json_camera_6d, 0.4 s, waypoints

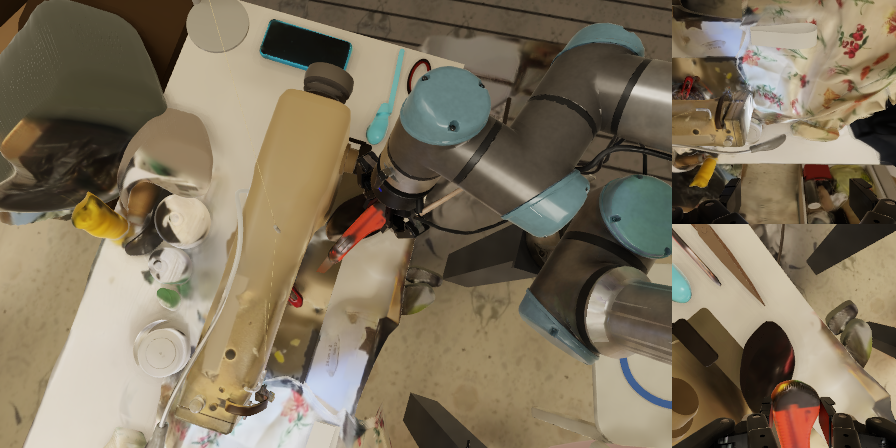R 68 -15 726, -12 32 94, 56 80 -20, 42. L -97 341 348, -46 -1 89, -30 94 -15, 88. Camera 841, 0 -18 -98
{"right": {"position": [0.068, -0.015, 0.726], "rotation": [0.817, -0.505, 0.280, 0.564, 0.801, -0.201], "gripper": 0.042}, "left": {"position": [-0.097, 0.341, 0.348], "rotation": [0.835, 0.335, 0.437, -0.301, 0.942, -0.148], "gripper": 0.088}}

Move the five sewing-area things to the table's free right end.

{"right": {"position": [0.169, -0.126, 0.713], "rotation": [0.736, -0.637, 0.227, 0.677, 0.698, -0.235], "gripper": 0.001}, "left": {"position": [-0.097, 0.341, 0.348], "rotation": [0.835, 0.335, 0.437, -0.301, 0.942, -0.148], "gripper": 0.088}}
